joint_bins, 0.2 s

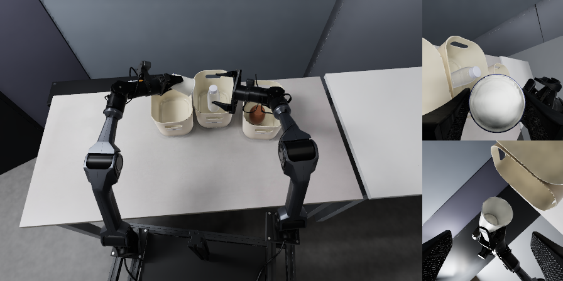R joints 8 113 -87 90 60 26, 482 -95 286, 46 87 -19, -68 20 -70, 99. L joints -16 124 -117 -65 56 16, 526 66 290, 44 -82 -36, -28 -50 82, 60. Camera -144 -29 1062, 46 -2 -89, -9 -100 -2

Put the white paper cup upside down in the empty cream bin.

120 116 141 126 126 127 255 125 134 100 168 138 133 148
